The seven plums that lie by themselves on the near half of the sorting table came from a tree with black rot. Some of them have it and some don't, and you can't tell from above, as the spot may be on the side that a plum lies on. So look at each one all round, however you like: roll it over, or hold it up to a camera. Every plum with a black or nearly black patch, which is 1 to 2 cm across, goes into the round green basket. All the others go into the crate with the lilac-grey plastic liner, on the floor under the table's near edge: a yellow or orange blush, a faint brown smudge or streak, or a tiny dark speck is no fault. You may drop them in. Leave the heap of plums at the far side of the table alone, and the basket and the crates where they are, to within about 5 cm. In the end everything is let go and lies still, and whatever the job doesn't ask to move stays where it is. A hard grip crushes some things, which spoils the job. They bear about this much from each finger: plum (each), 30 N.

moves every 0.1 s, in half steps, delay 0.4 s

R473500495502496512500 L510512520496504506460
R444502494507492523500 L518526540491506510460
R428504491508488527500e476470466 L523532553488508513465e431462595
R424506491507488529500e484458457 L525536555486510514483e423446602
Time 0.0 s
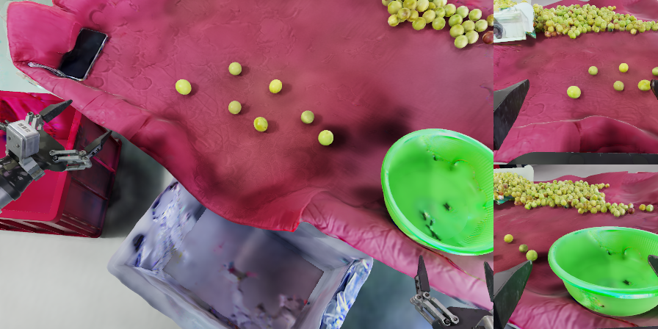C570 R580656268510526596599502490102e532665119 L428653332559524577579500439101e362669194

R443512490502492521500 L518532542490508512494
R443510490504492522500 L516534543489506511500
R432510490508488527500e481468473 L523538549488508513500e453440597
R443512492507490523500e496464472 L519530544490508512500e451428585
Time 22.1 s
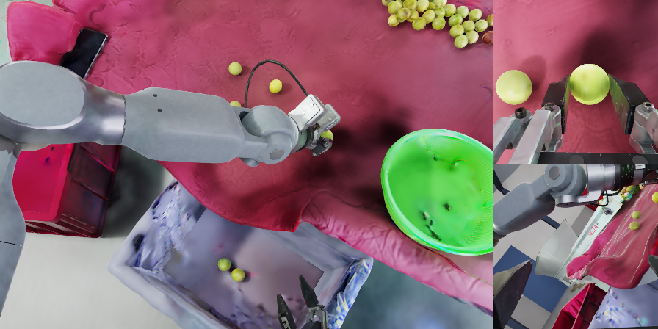C570 R516678260464483592548581534102e518657110 L546709343551579534554501416034e429604306

hold
hold
L488482479497502497500
L474462461495504491500
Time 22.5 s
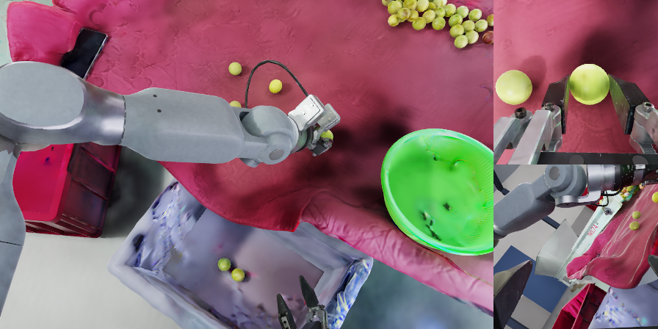C570 R516678260464483592548581534102e518657110 L546709343551579534554501416034e428604306

L464440445490508480500
L462430433485510472500
L455432427482510468500
L458432424483512468500
L456434425483512468500
L454434425482512468500
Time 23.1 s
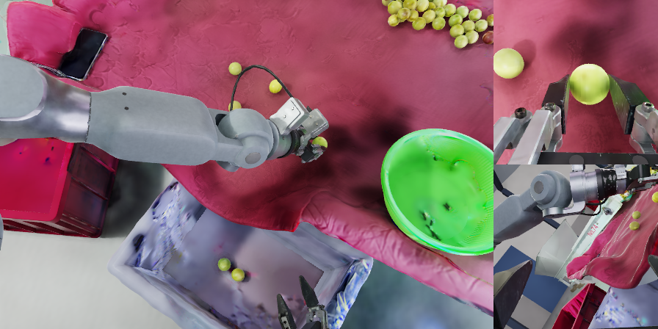C570 R516678260464483592548581534102e518657110 L539703334559576527551491414034e416601306

L453436426482510468500
L453436428483510468500
L453442426482510470500
L451444427482510470500
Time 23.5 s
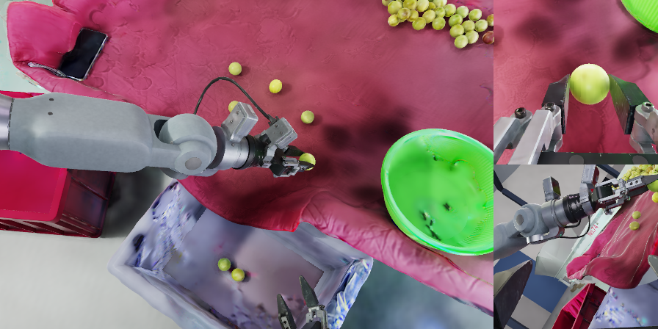C570 R516678260464483592548581534102e518657110 L530690319577563512539468413034e392601303

L451444427482510468500
L449446427482510470500
L450446429482510470500
L450444431482510470500
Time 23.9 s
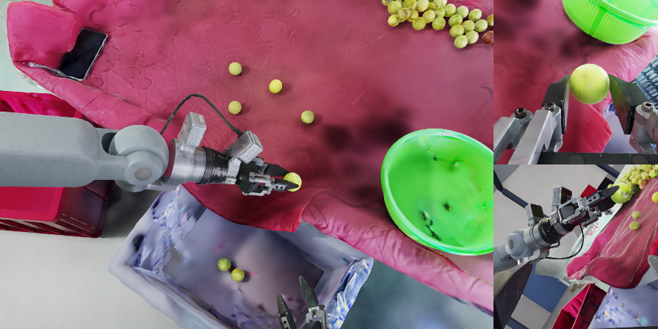C570 R516678260464483592548581534102e518657110 L520677304590544498523450416034e372603295

L448446430482510470500
L450444429482508470500
L454450434483508472500
L455454438486508473500
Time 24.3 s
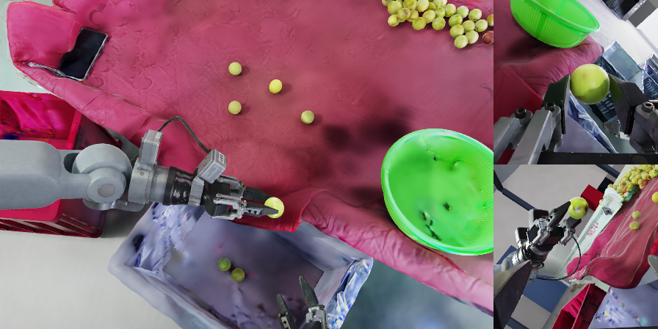C570 R516678260464483592548581534102e518657110 L511667290596525487506438422034e359606286

L475476467492504484500
L493494492
L500498504
L500498504
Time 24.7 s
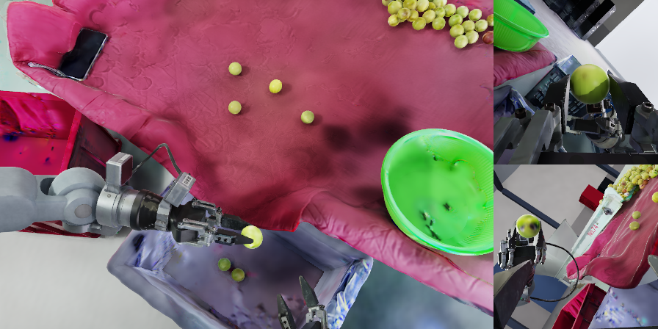C570 R516678260464483592548581534102e518657110 L500654273597499477483428432034e350608277

L500500504
L500500506
L500500504
hold
